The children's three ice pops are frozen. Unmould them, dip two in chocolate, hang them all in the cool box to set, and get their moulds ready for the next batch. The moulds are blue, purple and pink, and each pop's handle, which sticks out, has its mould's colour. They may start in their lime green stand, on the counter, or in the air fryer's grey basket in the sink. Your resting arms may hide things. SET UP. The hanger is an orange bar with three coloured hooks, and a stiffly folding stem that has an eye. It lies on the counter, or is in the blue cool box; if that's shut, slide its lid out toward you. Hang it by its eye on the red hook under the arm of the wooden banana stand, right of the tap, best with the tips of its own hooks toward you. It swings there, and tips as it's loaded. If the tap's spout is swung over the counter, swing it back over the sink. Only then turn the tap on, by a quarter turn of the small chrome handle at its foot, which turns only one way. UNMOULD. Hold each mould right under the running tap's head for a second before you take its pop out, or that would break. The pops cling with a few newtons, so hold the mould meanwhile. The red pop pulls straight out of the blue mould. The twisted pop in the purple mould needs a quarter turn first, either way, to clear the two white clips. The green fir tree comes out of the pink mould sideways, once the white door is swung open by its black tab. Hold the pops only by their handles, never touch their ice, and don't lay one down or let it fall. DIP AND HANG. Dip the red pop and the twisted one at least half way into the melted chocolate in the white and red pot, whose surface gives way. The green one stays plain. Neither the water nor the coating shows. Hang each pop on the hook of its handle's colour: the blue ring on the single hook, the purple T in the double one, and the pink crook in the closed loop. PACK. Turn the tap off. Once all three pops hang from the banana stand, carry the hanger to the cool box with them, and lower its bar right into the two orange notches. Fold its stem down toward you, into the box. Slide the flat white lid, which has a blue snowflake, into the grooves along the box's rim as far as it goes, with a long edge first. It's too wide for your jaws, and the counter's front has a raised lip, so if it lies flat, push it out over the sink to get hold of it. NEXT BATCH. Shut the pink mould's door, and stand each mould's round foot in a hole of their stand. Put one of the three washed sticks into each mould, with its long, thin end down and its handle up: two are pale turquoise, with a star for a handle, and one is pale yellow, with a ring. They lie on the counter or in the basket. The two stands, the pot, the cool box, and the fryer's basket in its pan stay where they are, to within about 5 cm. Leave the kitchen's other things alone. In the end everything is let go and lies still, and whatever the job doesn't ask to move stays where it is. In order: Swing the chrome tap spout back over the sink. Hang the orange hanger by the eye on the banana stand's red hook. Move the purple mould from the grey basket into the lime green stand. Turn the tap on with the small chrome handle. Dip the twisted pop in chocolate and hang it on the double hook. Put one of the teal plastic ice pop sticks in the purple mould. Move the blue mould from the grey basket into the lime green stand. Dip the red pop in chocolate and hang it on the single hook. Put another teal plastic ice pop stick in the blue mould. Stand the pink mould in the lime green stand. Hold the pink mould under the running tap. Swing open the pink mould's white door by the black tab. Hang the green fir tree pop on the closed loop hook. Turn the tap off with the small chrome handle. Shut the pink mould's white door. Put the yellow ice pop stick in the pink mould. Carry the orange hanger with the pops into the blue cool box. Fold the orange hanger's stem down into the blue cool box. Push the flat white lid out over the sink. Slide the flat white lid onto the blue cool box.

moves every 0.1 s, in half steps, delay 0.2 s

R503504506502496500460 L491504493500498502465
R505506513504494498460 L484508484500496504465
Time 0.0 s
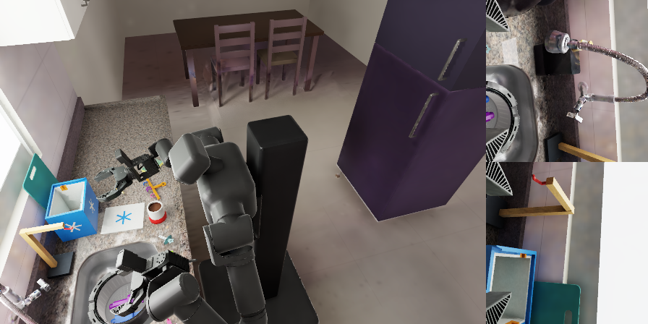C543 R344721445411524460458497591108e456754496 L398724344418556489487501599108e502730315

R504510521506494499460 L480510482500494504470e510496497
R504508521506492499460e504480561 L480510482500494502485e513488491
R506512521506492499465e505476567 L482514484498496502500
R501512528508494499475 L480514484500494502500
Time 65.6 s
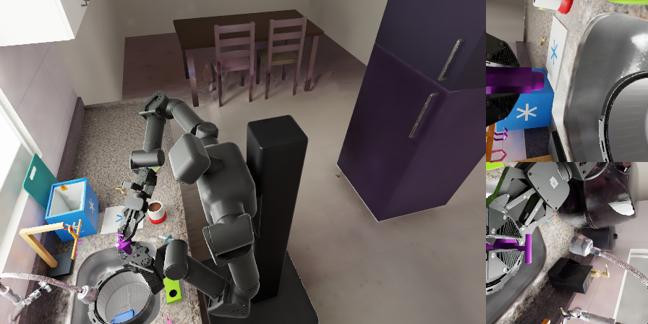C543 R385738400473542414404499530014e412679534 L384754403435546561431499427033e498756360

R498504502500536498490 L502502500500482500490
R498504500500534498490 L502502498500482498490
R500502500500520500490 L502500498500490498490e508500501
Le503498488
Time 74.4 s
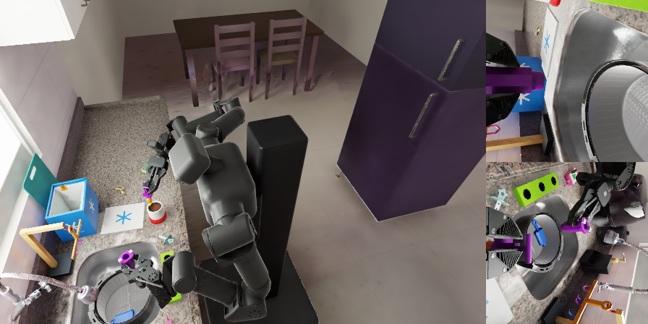C543 R393740459473544414405500530014e489696548 L390758390432546558435500424033e509753357

R462516440498526500490
R475512453498518500490
R475510451498518500490
R461516448500526498490
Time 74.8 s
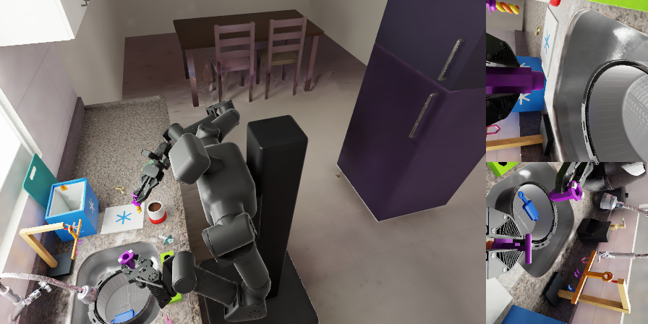C543 R384742449456543422413499549014e482700549 L390758390432546558435500424033e509753357

R475512451498518498490
R473510449498518500490
R461516448498526500490
R473514451500518500490
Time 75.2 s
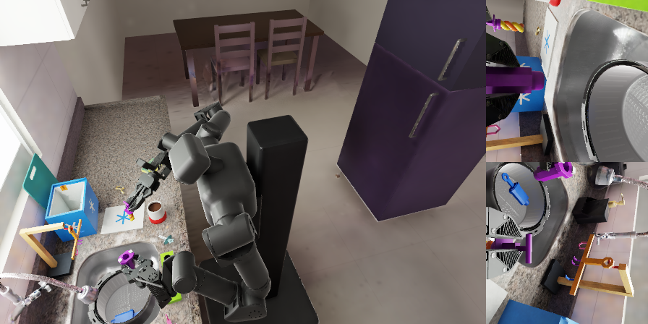C543 R376745441443543431423500564014e467704550 L390758390432546558435500424033e509753357

R473514451500516500490
R460514445500524500490
R465508450498520502490
R464500440496520502490
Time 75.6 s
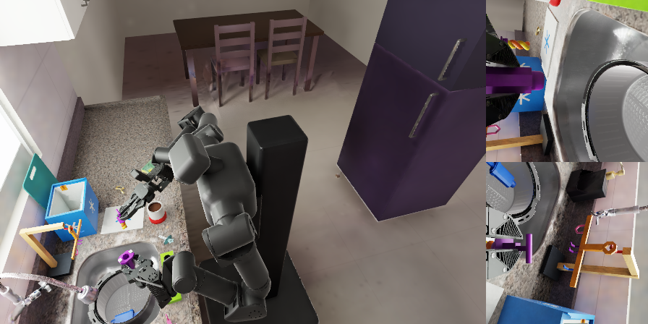C543 R369750433431544442436500577014e449711546 L390758390432546558435500424033e509753357

R458508443498526502490
R467504446496520502490
R467506448496520500490
R463512454498524500490
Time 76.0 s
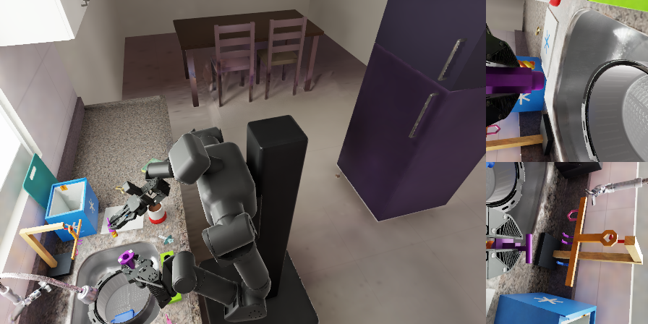C543 R361752424422544455450499587014e442733529 L390758390432546558435500424033e509753357

R469510450496520500490
R485506468498510498490
R486506476500508498490
R482506480500512500490
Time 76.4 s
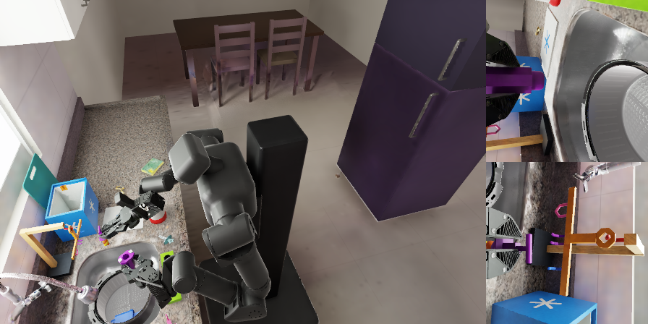C543 R355754417416543466463500593014e439744513 L390758390432546558435500424033e509753357

R484508476498510500490
R488506479498508500490
R490504485500508500490
R492504485
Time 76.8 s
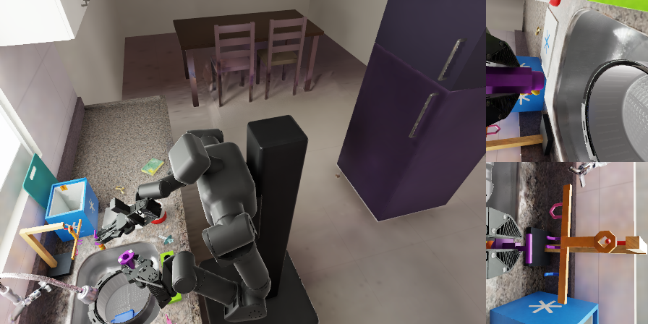C543 R351755412414543473470501595014e438747503 L390758390432546558435500424033e509753357

R491504487500504500490
R491504489500506500490
R493504487500506500490
R497502492
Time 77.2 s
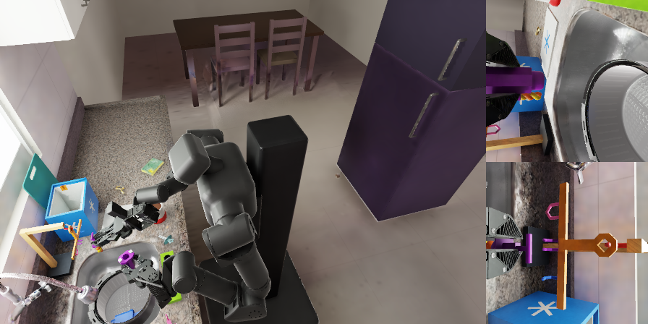C543 R349756410413543477475501597014e437749498 L390758390432546558435500424033e509753357

R500500496
hold
hold
R479500494500502502490
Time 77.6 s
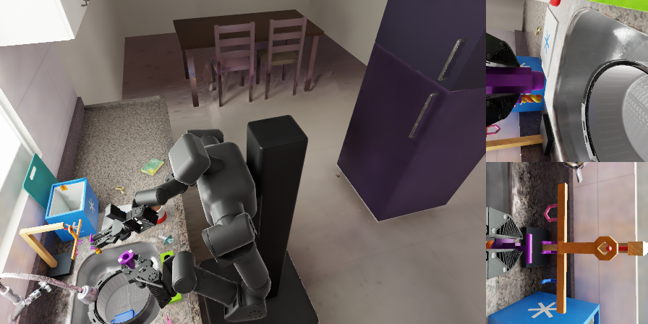C543 R349757409412543479476501597014e437749495 L390758390432546558435500424033e509753357

R463500490500504504490
R467498490
R473500491
R473500493
R474500495
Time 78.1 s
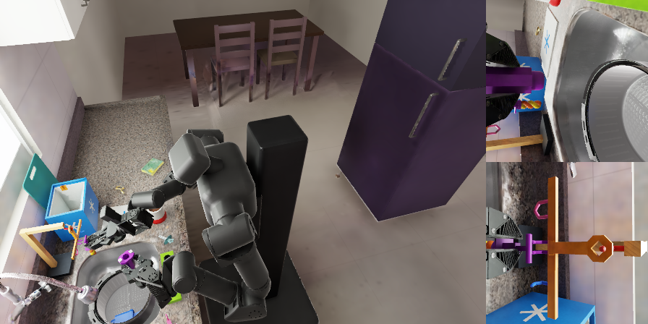C543 R343757407411542480478500598014e435749492 L390758390432546558435500424033e509753357

R480498496e480490502
R484498496e479490506
R488506499
R496514500
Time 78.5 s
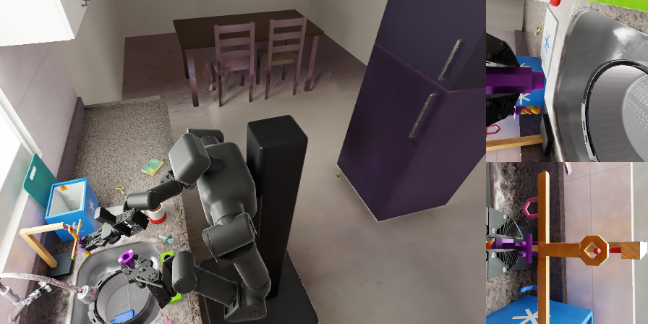C543 R339757406411542480478501598014e432748491 L390758390432546558435500424033e509753357

R500518500
R500512500
R500508502500500500519
R500502502500500500519
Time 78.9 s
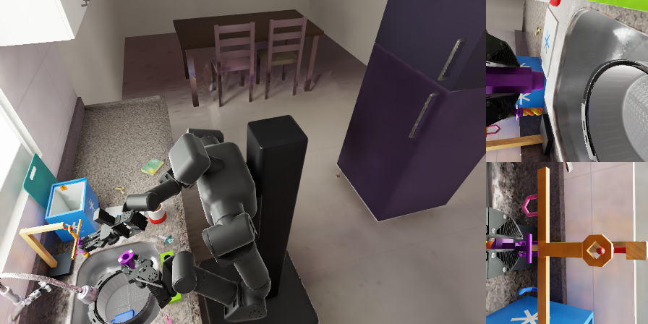C543 R337758406411541480478500598014e431748491 L390758390432546558435500424033e509753357

R502504500500500500516
R502504500500500500506
R502504500
hold
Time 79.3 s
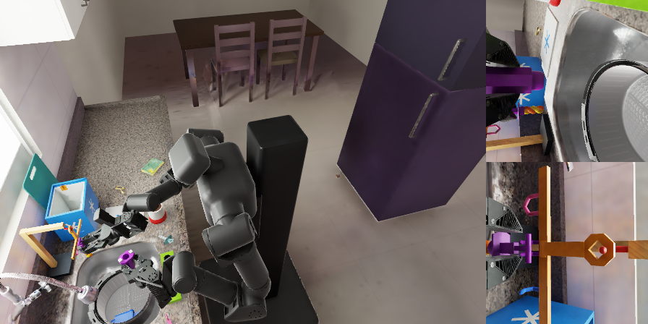C543 R337759406411541480479501598030e431748492 L390758390432546558435500424033e509753357

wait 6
R527500507502498500500
R557500516
R573502518
R547502511500498498500
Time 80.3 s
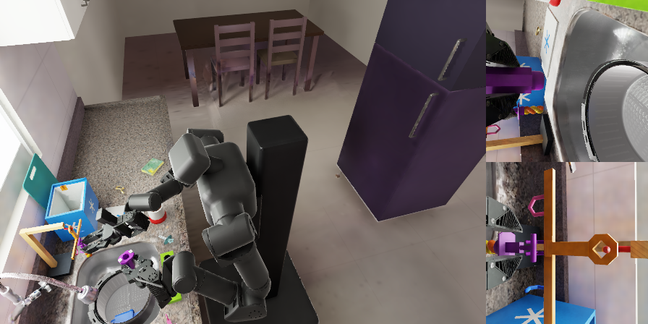C543 R341759407411541480478500598031e432748493 L390758390432546558435500424033e509753357

R539500508510486497500
R543498511521474496500
R539494512524470499509
R531490509522470500509
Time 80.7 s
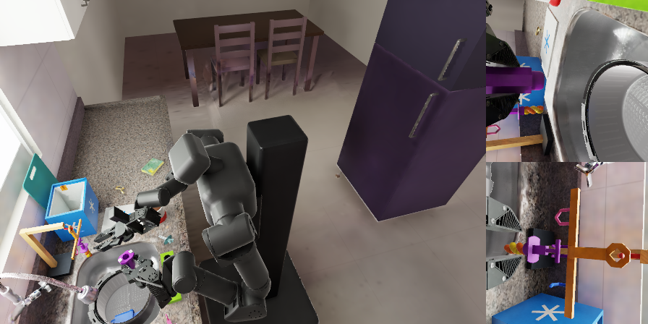C543 R352760409414544476471495595031e436748500 L390758390432546558435500424033e509753357

R531488509522472498507
R531488509524472499500e475476524
R527486509522470500500
R529488507522470498500
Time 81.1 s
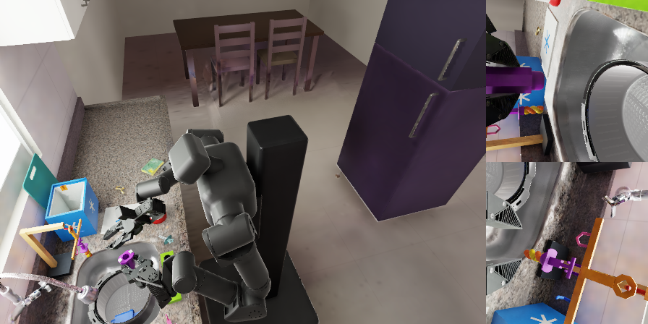C543 R360760411421551467452482586039e432743507 L390758390432546558435500424033e509753357

R529490511524472499500
R527486509522472500500
R527488509522470500500
R527488507522470500500
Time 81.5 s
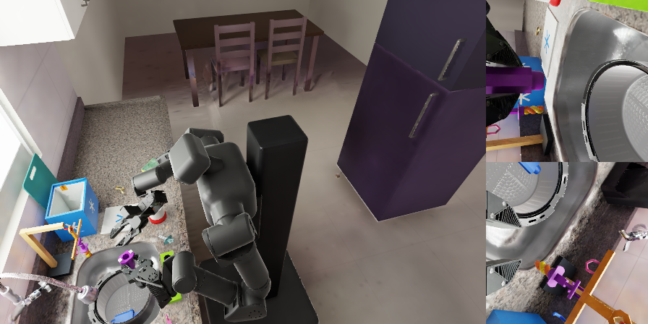C543 R368760412432560459432469567040e425737511 L390758390432546558435500424033e509753357

R527488507522470500500e444442512
R530490505522470500500e438434512
R527490509524470501500
R531492507524470499500
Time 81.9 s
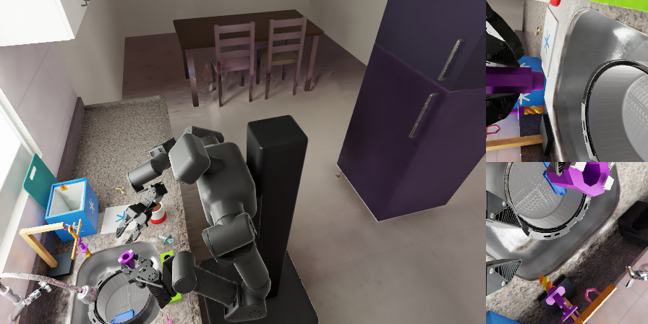C543 R375759414443569455419462545040e416729513 L390758390432546558435500424033e509753357

R527490507524470501500
R528490505522470500500e449434489
R528490503522470500500e449424491
R527492509524470501500
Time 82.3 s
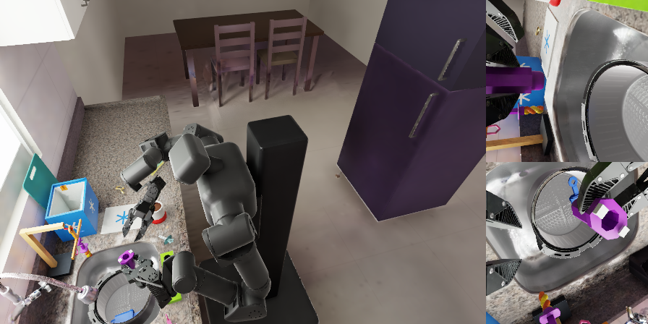C543 R383759416454578457411458519040e407719511 L390758390432546558435500424033e509753357

R529492507524468499500
R531492507524468499500e456408479
R527490507524470503500
R527490509524470503500
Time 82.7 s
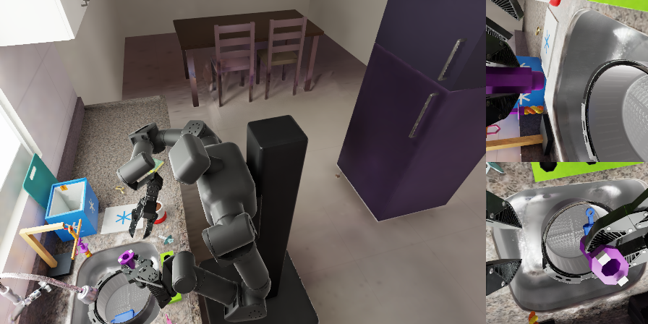C543 R391759417467586462408461491040e398704508 L390758390432546558435500424033e509753357

R531494507524468499500e473416467
R529496507522468500500
R533502508522468502500
R537510508524468501500e485442454
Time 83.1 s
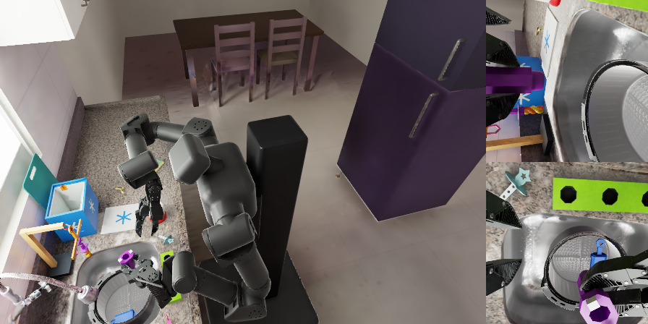C543 R397759419475592470412466469040e392690503 L390758390432546558435500424033e509753357

R539516510524468499500e487448450
R539520510524468499500
R545528513524468499500
R547532511524468499500
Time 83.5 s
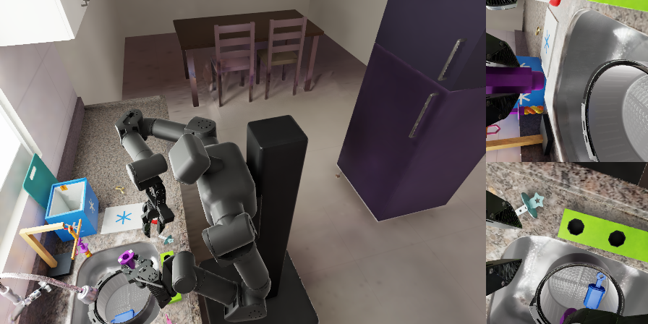C543 R406762421483597482422476442040e389678493 L390758390432546558435500424033e509753357

R543530513522470498500e499448434
R535524510518474500500e504440440
R519518512516480502500
R510510505510488501500
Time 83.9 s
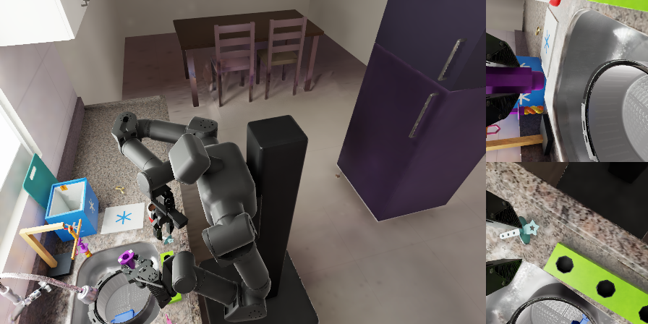C543 R416768423488599495436488424040e388673481 L390758390432546558435500424033e509753357

R510508505508492501500e509464469
R514508503506490499500e512456465
R506508503508490501500
R506508505508492503500
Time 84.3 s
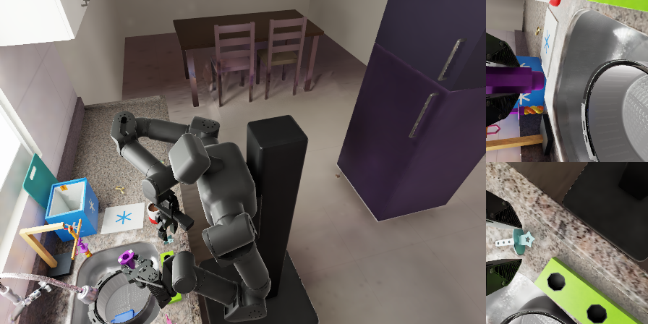C543 R419771424489599500442494418040e389667474 L390758390432546558435500424033e509753357

R510508503506492501500
R512508503506492499500e511476473
R512508503506492499500e511472471
R502502502504494502500
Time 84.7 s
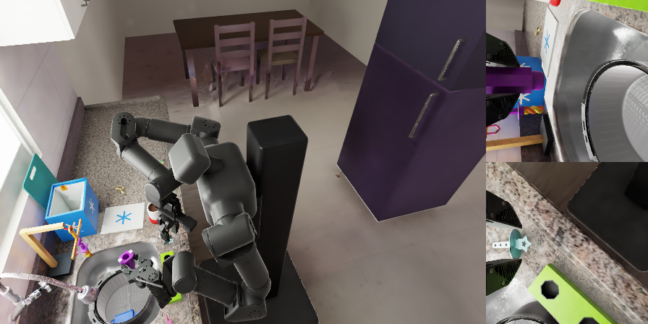C543 R422773425489599505448498414040e390663468 L390758390432546558435500424033e509753357

hold
hold
hold
hold
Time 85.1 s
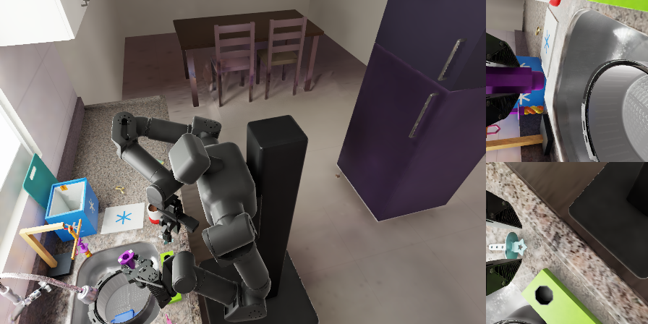C543 R422773425489599507451500413040e391660465 L390758390432546558435500424033e509753357

R496520504
R491536505
R495540510
R495532506
R498526504
R498520502
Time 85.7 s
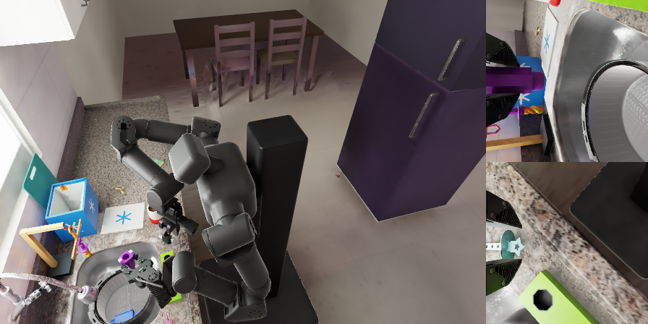C543 R421779426488599506451500413040e391663464 L390758390432546558435500424033e509753357

R500518502
R500516500
R500516500
R502516502
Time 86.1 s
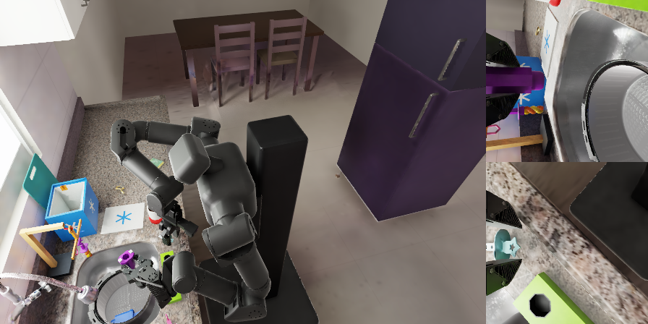C543 R420783426488599506451500413040e390666464 L390758390432546558435500424033e509753357

R502514502e495520506
R504508502500498498460e495516506
R506504503500498498460
R504502502500500500471
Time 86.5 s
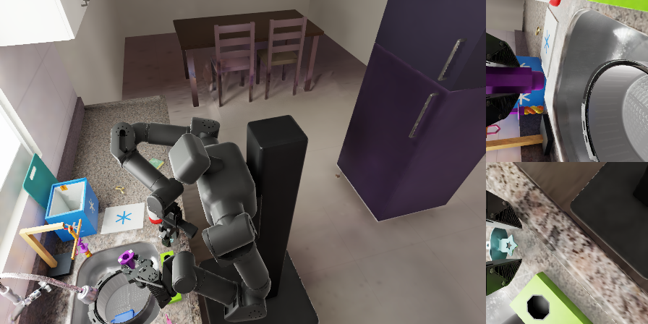C543 R419785426488599506451499413034e390668464 L390758390432546558435500424033e509753357

R502502502500500500476
R504502500500500498476
R504502500500500498476
hold
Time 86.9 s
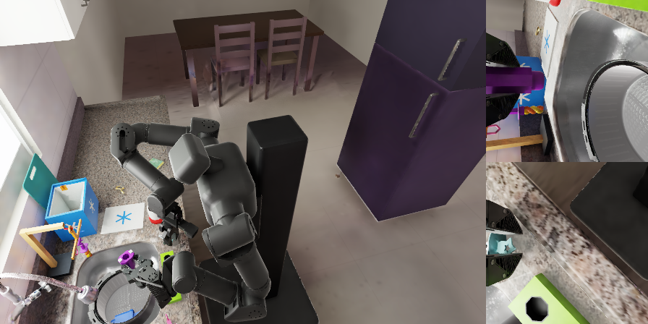C543 R420785426487599506452499412025e389669464 L390758390432546558435500424033e509753357

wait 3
R500454500498502498490
R498408498496504498490
R484392478482514496490
R477398467470522495490
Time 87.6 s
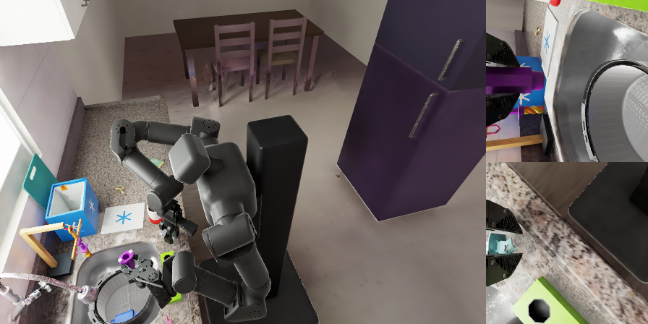C543 R421780427490599507451501413025e390666468 L390758390432546558435500424033e509753357

R475404471469524493490
R479408472471524493490
R477408473471526493490
R477406469469524493490
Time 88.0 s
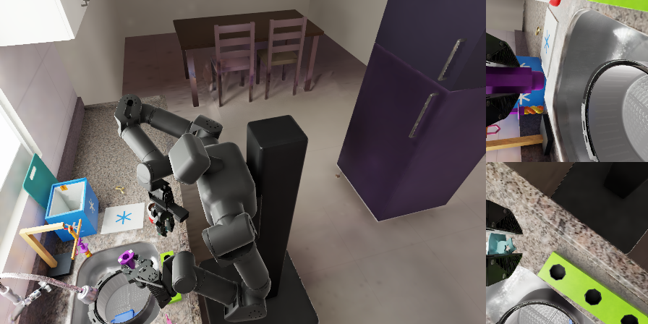C543 R418761423496599491438490422025e392655489 L390758390432546558435500424033e509753357

R477408471469524493490
R477410473469524493490e533514588
R475418473469524491490e530522576
R477430471471526491490
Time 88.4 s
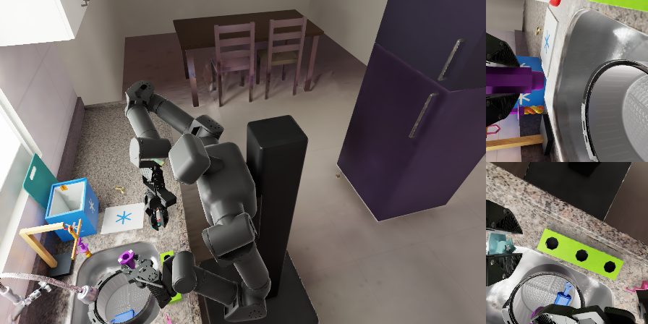C543 R415743418500596471424480437025e399653508 L390758390432546558435500424033e509753357

R475444469471526491490
R471454467471524491490
R471472469471524489490
R471482469471526491490
